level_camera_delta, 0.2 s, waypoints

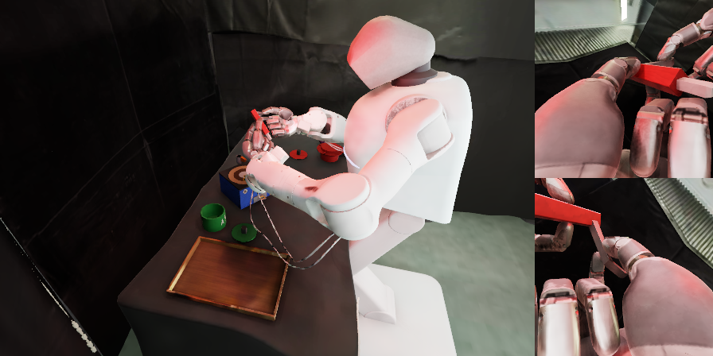R -22 421 991, -62 -56 -55, 72 -68 -12, 8, tips -39 -86 193, -39 -101 192, -24 -78 95, -3 -79 90, 15 -86 80. L -28 426 936, 25 -67 70, -24 65 72, 14, tips -44 83 193, -44 106 193, -26 77 97, -6 78 92, 12 85 81. Camera 784, 0 58 82, 100 0 0

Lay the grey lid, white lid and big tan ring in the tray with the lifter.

R500500500500500500523t495509504i497490504r500500500 L500499500501500500486
